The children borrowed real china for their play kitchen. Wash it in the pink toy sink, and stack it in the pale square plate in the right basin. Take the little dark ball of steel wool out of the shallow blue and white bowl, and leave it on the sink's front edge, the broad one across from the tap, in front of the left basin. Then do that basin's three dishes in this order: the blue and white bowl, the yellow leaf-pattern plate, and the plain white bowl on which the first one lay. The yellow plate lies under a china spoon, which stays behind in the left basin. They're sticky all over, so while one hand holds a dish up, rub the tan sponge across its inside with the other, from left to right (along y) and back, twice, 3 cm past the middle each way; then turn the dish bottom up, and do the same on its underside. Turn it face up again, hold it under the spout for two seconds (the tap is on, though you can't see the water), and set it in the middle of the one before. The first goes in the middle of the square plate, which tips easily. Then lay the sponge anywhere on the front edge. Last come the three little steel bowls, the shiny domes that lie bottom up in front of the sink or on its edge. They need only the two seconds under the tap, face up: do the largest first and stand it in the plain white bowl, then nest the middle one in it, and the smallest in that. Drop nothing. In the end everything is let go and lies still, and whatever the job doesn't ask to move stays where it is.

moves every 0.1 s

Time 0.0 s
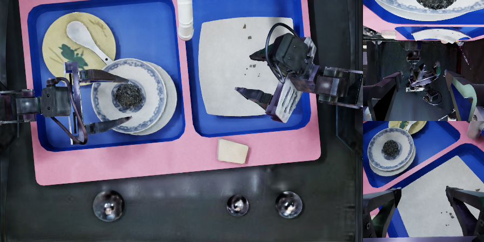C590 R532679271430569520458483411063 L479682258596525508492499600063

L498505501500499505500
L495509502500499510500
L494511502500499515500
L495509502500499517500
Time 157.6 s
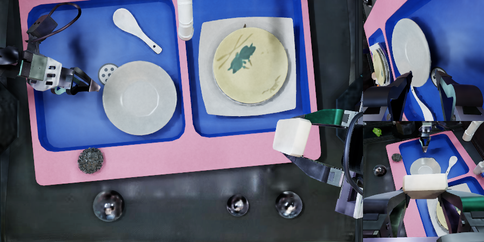C590 R538629243426565517477499403035 L457702265573567490434574513033

L494508495
L495508496
L495508496
L495508495
L495508496
L494508495
L495508495
L495508496
L495508496
L495508495
L495508495
L495508496
L497513494
L500518492
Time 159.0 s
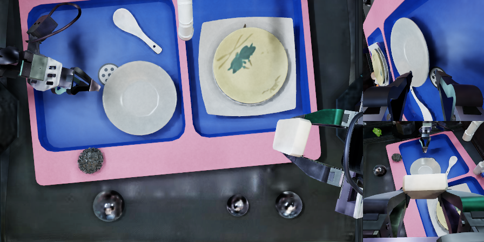C590 R538629243426565517477499403035 L457702265573568490434574513033

L505524489
L508528488
L510525489498501502495
L511521491498500501495
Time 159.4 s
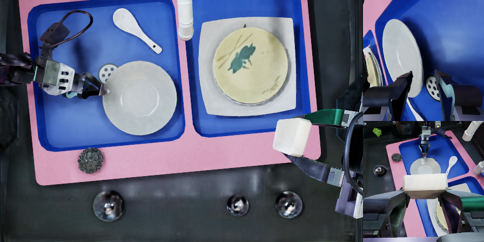C590 R538629243426565517477500403035 L461710263573568490433573513031

L511515493499500501495
L512510493
L508506494
L504504496
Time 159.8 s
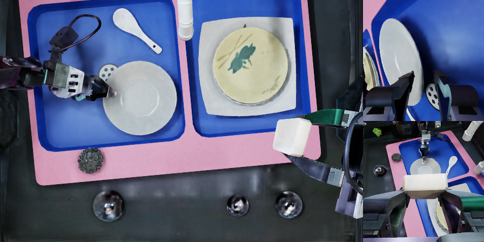C590 R538629243426565517477500403035 L464713263573568490433573512027

R498504501 L500504496500502501473
R495510500 L499504496500502501473
R489522501 L500503496500502501487
R483532501 L498505496
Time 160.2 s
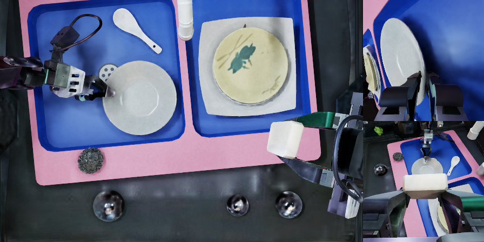C590 R535633242426565516478500402035 L465712263574567490434574511005

R487525504 L498504496
R486526503 L497505496
R483531503 L498505496
R487525503 L497505496
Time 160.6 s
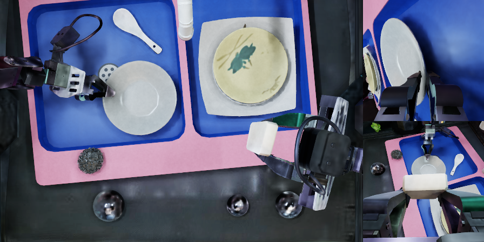C590 R530643242426565516478500402035 L465712263573567490434574512005

R491516504 L498497497
R494513503 L497490496
R496509503 L501476495501504499496
R498504503 L506464494501506496496
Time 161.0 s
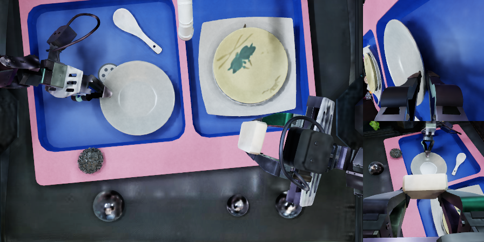C590 R528647242426565516478500402035 L464708262572568489432573510005

R500503503 L510462495501507495496
R500501503 L514462492501509494496
R500501503 L518462490501509493496
R500502503 L520460489500509493496
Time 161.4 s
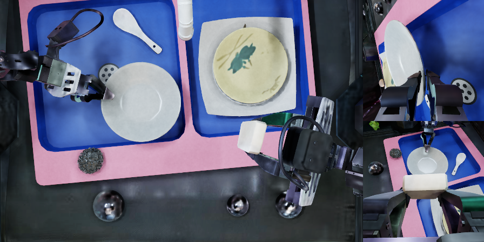C590 R528647242426565516478500402035 L468696260575564483438577514005

R501502503 L515471491500507495496
R501502503 L520474488500508494496
R501502503 L526473486499508494496
R500500502 L531470481498509493496
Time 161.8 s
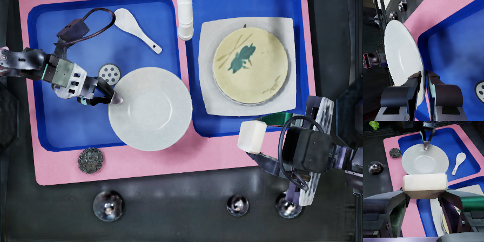C590 R528647242426565517478500402035 L474687256577559476444581518005

R500500503 L523479485499507495496
R500500502 L522481486499507495496
R500500503 L522481488499506495496
R500500503 L522481487498506495496
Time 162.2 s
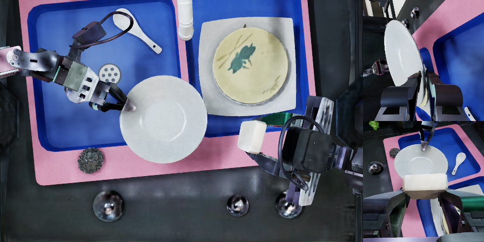C590 R528647242426565517478500402035 L481681253578555470450584521005

R500501503 L519483488498505496496
R500500502 L516485490499504496496
R500500503 L513488492499503497496
R500500503 L512489492499503498496
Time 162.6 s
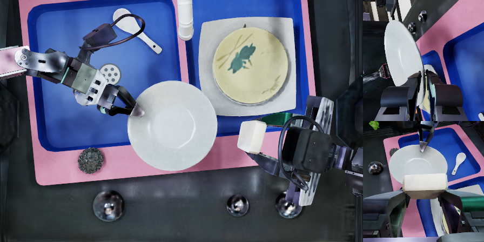C590 R528647242426565517478500402035 L485677251579552467453585522005

R500500502 L511490492499503498496
R501501503 L510491493500503497496
R500500502 L510491493500503497496
R500500503 L510490493500503497496
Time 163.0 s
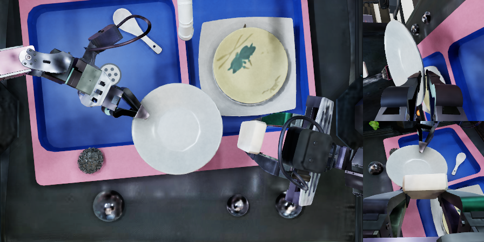C590 R528647242426565517478500402035 L488675250579551465454586522005

R501500504 L508491493500503498496
R500500503 L505494495
R500500503 L505495496
R500500502 L504495497
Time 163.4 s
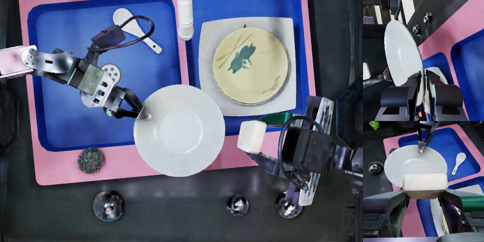C590 R528647242426565517478500402035 L488674249579550464455586522005

R500500502 L504496496
R500500503 L504495496
R500500503 L504496496
R500500503 L504496496
R501501503 L503496496
R500501503 L503495497
R500500502 L504496496
R500500502 L504496496
L504496496
R500500503 L504496497
R501501502 L504495497
R500501503 L503496497
R500500502 L502497498
R501501502 L502497497
R501500502 L502497497
R501501502 L502497497
R500501503 L502498498
R500500502 L502496498
L502497498
R501500502 L502497498
R500500502 L502497497
R500500502 L502496498
R501500502 L502498498
R494502502 L502497497
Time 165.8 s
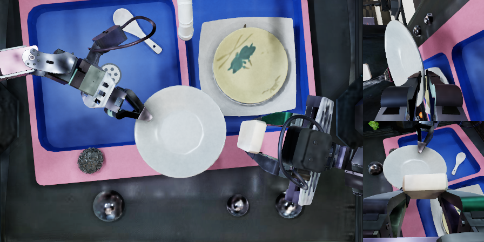C590 R528647242426565517478500402035 L489674249579550464455587523005

R489504502 L502498498
R477507502 L502496498
R466508501 L502496497
R468504501 L502497498
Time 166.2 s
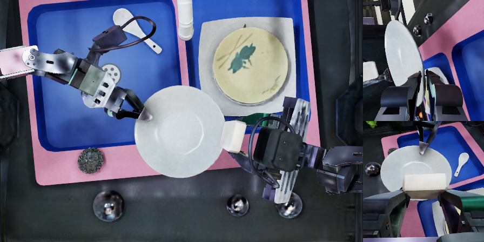C590 R520652242428567517478501403035 L489674249579550464455587523005

R467504501499500503490 L502497497
R463502501499500504490 L502496498
R461502501499501504490 L502497498
R460503502499501504490 L502498498
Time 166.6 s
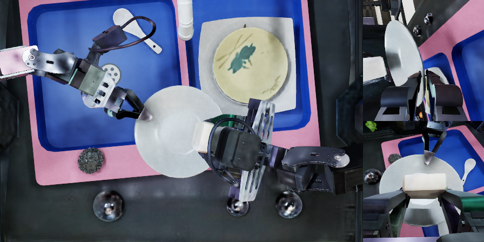C590 R510656241427566517478501402035 L489674249579550464455587523005

R460506502500501503490 L502497498
R464503501500501504490 L502497498
R468508502500501503490 L502497498
R469511502499500503490 L502497497
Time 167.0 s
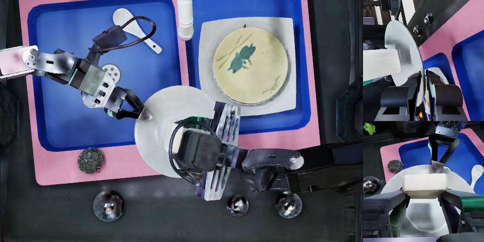C590 R496663241426565517478501402035 L489674249579550464455587523005

R476517502499500503490 L502496498
R483519503499501504490 L501498498
R490516501499500503490 L501498498
R496515502 L502497498
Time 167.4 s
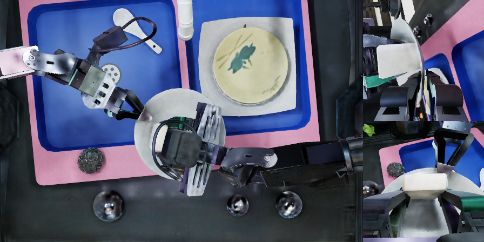C590 R490669240424563517478499402035 L489674248578550463455586524005

R499510503 L502497499
R501506504 L502497499
R509507504 L503495500
R516508504 L503494500
